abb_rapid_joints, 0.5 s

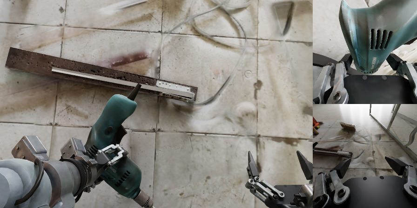R joints -115 70 28 123 12 -14 3, 294 -217 216, 79 12 -59, 17 -99 2, 101. L joints 88 -59 -11 -116 -119 9 -68, 196 114 112, 5 -34 -94, 81 -53 24, 81. Camera 295 50 716, 11 -1 -99, 17 -99 3
T_ROB_R: MoveAbsJ [-115.0,69.9,28.4,122.9,11.6,-14.1,3.1], vmax, fine, tool0;
T_ROB_R: g_MoveTo 101.4;
T_ROB_L: MoveAbsJ [87.8,-59.5,-11.0,-115.8,-119.4,9.2,-67.6], vmax, fine, tool0;
T_ROB_L: g_MoveTo 81.2;

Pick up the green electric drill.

T_ROB_R: MoveAbsJ [-115.1,68.3,30.9,123.4,17.4,-15.4,-0.7], vmax, fine, tool0;
T_ROB_L: MoveAbsJ [82.9,-54.5,-2.2,-123.7,-102.2,20.8,-54.3], vmax, fine, tool0;
T_ROB_L: g_MoveTo 39.8;
